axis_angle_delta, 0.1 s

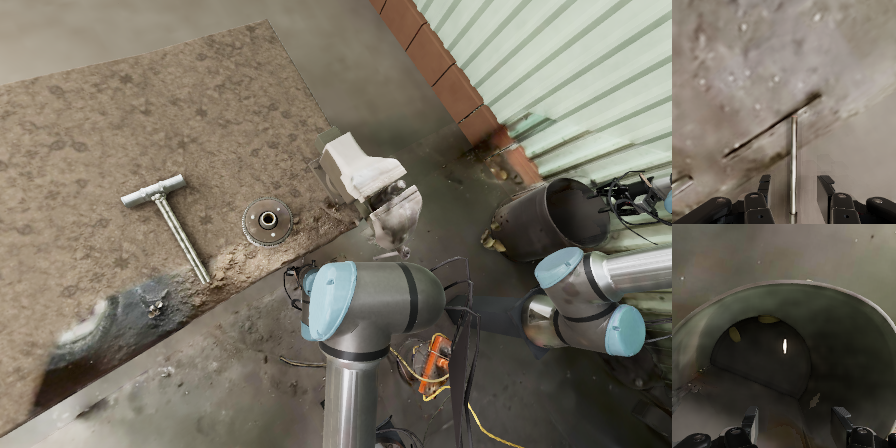R 166 -773 401, 0 0 -100, 98 19 0, 60. L 482 174 34, 14 -10 -98, 59 81 0, 40. Camera 525 341 1128, 4 -32 -95, -51 -82 26

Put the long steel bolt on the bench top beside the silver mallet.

right position: 0.0 0.0 0.0; rotation: -0.72 -0.69 0.09 0.1; gripper: 6.0
left position: 0.1 -0.1 -0.3; rotation: -0.46 -0.88 0.13 0.1; gripper: 4.0
